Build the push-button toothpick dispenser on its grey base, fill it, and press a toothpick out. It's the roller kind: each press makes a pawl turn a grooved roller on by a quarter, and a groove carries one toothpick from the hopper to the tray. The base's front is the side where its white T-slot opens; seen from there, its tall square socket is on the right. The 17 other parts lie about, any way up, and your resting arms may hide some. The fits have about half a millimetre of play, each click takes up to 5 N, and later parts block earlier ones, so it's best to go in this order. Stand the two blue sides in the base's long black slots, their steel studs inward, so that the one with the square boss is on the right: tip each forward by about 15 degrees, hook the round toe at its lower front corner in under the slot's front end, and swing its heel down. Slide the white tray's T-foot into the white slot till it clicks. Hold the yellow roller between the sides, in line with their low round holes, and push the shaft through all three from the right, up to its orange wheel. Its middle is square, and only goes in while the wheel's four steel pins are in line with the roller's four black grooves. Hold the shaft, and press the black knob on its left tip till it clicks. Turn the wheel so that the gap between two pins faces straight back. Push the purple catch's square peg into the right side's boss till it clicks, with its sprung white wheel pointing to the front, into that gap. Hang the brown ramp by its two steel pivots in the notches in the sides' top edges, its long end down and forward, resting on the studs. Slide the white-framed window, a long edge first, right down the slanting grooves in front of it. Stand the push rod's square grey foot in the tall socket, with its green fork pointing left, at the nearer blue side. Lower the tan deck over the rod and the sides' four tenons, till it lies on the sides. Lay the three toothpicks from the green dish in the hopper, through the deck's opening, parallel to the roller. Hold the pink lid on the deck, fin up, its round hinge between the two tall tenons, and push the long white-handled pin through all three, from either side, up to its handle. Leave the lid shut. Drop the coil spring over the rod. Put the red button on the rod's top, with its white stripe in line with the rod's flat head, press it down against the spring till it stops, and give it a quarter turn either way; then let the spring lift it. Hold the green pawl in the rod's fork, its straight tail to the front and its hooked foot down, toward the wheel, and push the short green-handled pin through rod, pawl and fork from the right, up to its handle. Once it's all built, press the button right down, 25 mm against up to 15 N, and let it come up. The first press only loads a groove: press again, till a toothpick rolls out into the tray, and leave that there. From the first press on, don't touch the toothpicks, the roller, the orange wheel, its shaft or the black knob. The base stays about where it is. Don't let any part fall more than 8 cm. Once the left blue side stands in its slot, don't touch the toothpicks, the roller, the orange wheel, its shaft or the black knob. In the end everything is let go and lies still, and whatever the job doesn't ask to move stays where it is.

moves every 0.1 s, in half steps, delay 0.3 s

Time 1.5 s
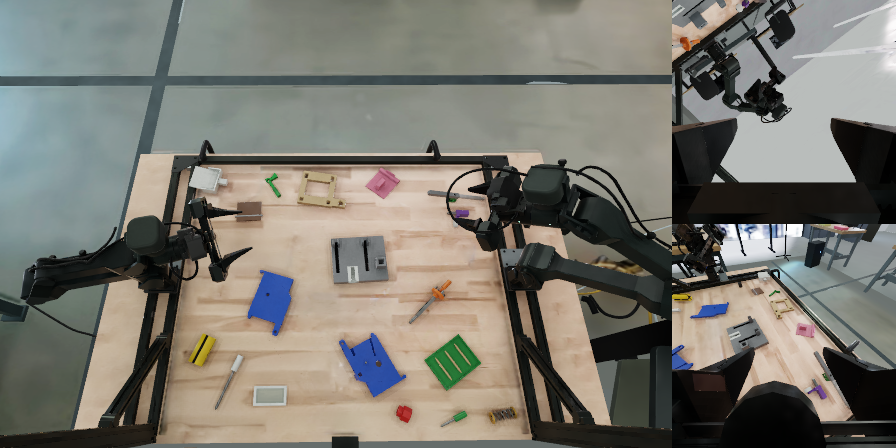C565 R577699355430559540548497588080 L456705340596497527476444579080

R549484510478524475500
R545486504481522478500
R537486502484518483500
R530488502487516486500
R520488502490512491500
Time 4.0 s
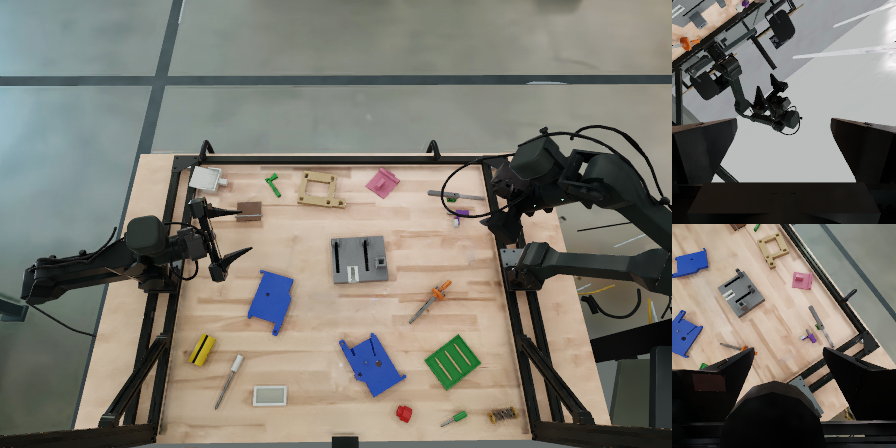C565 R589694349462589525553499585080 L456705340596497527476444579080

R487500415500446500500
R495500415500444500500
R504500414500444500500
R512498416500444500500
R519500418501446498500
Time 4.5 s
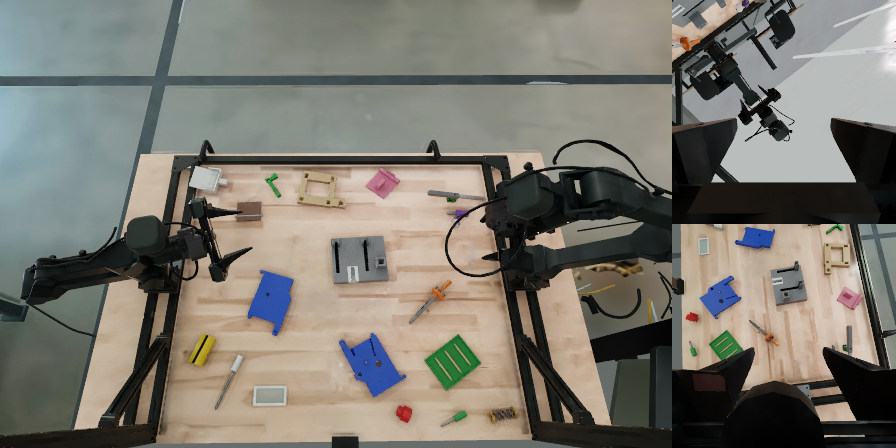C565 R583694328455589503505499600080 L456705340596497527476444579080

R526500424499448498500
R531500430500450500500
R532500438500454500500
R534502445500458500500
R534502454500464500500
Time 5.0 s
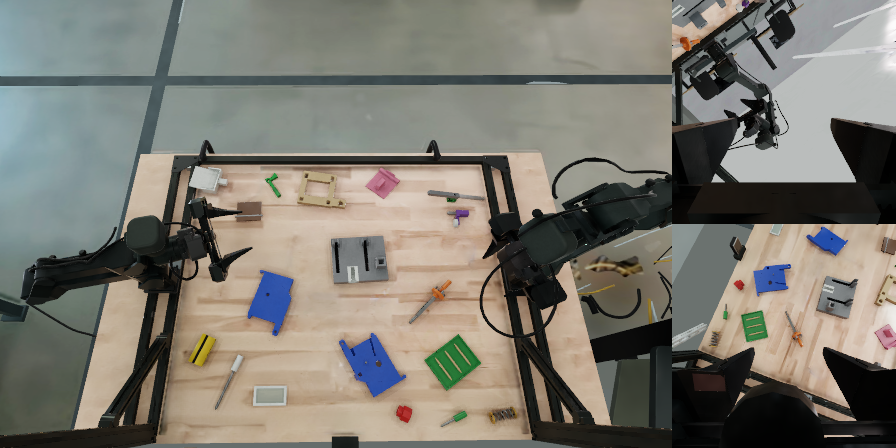C565 R587694309459589483459499591080 L456705340596497527476444579080

R532500461500468500500
R527500470501474498500
R520500481500482500500
R513502489500490500500
R505502495
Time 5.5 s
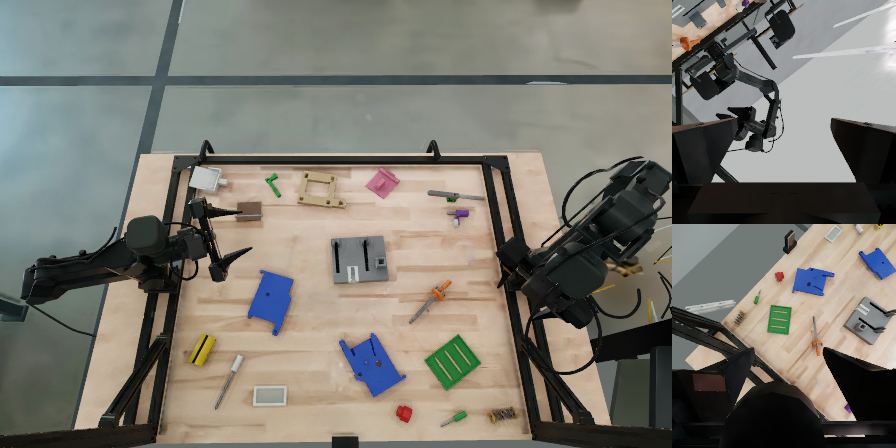C565 R595694297467589470432499573080 L456705340596497527476444579080

hold
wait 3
R492498498500502500500
R467496493497510503500
R430492488491524508500
R396490493491534510500
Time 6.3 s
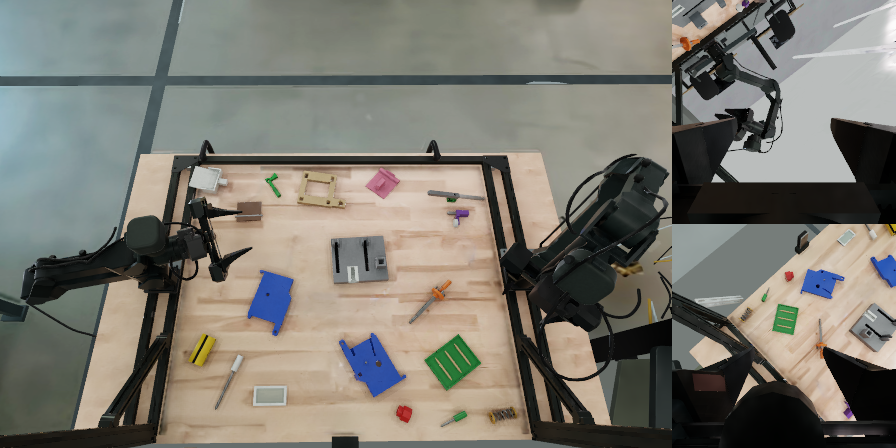C565 R597694295469589468427499569080 L456705340596497527476444579080

R368490504490542512500
R347492525489548516500
R338496551491552518500
R338494579492552521500
R349500600495552519500
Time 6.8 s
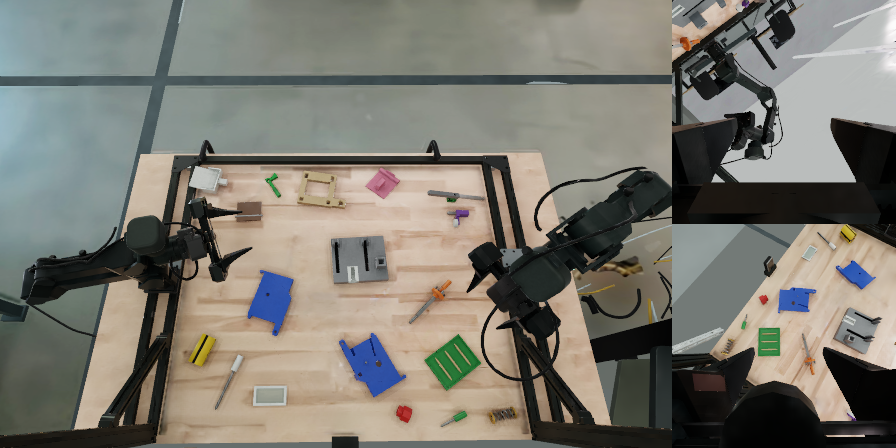C565 R574693295455585474448499586080 L456705340596497527476444579080

R371502611495546517500
R398504608498540514500
R428502592499530512500
R458504559500518508500
R483502524499506502500
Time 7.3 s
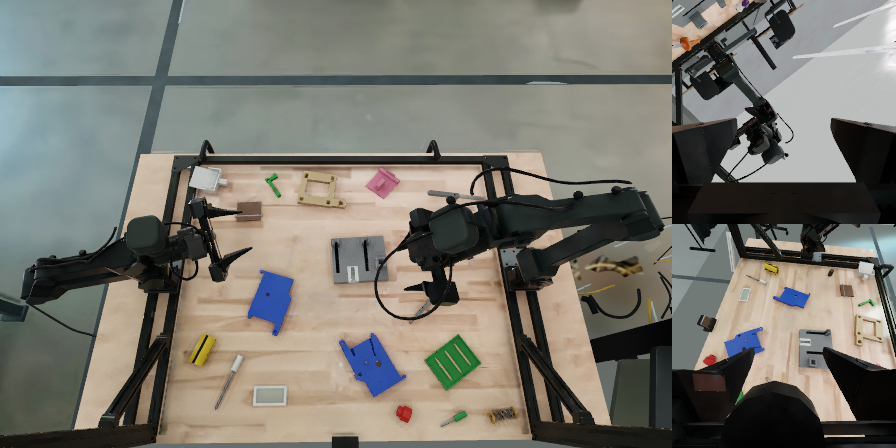C565 R537694316435576493489499599080 L456705340596497527476444579080

R496500505
hold
hold
hold
R498502491
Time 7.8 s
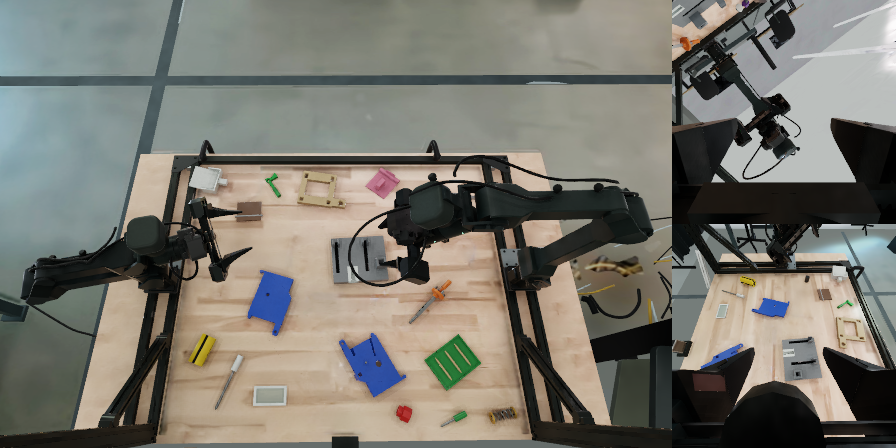C565 R529695326432573501500499600080 L456705340596497527476444579080

R492506469493502496500
R487512438484500489500
R483516408477502485500
R485522385474502480500
R492526367474504476500
R503532357477506473500
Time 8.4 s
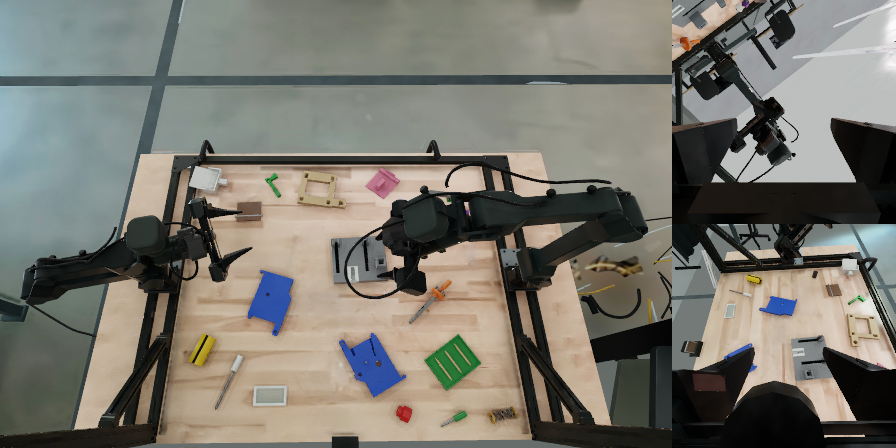C565 R527696318435576496501506600080 L456705340596497527476444579080

R515534352479506471500
R524534357483506472500
R533532370487508473500
R536530390491506479500
R532524418494506484500
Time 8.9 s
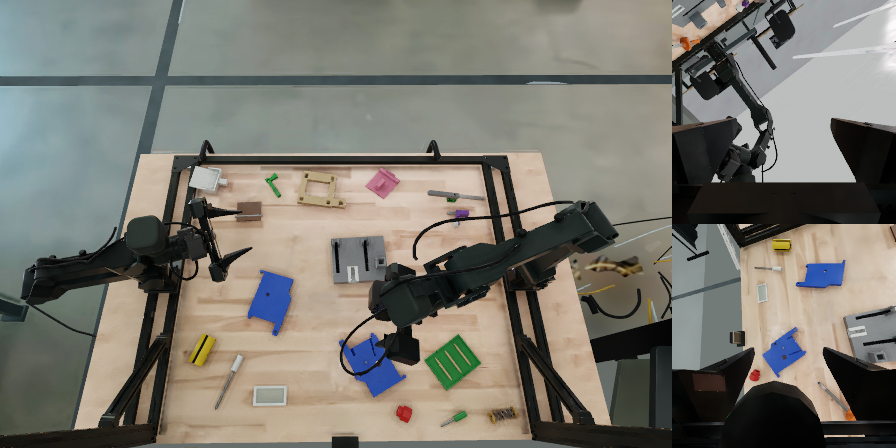C565 R527703287451585484507522597080 L456705340596497527476444579080

R518514451498504491500
R507504481
hold
hold
hold
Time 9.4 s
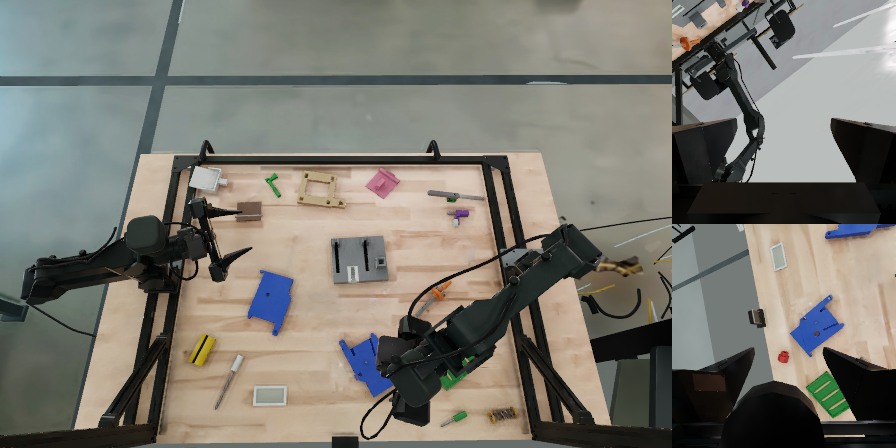C565 R535710262465592481517526595080 L456705340596497527476444579080

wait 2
L501498498496502501500
L504498495491504502500
L504494493485504502500
L507496490480506505500
L508492488476506505500
L510492486471508506500
